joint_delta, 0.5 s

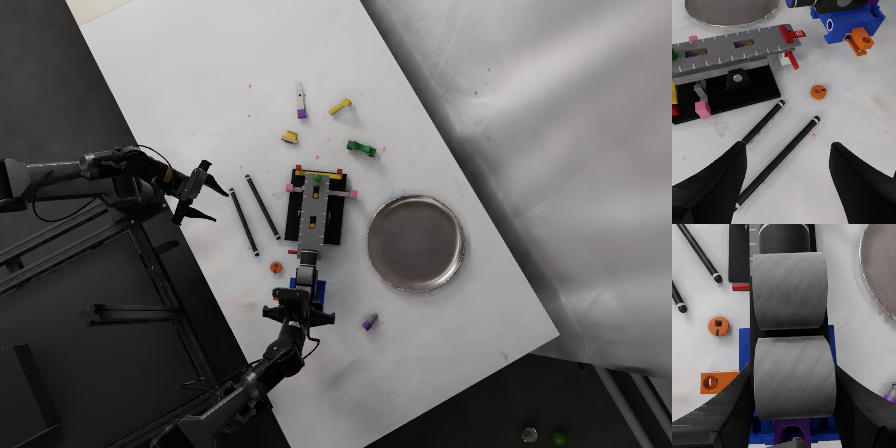R joints 13 74 -40 34 38 -66, 261 -158 148, 37 43 -82, 82 -57 7, 48. L joints -10 50 -20 -59 39 80, 180 138 165, 45 -62 -64, -80 -60 1, 61. Camera 310 -223 1442, 8 14 -99, 88 -48 0

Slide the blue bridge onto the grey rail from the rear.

R532558448520493523486 L501502500505495500499
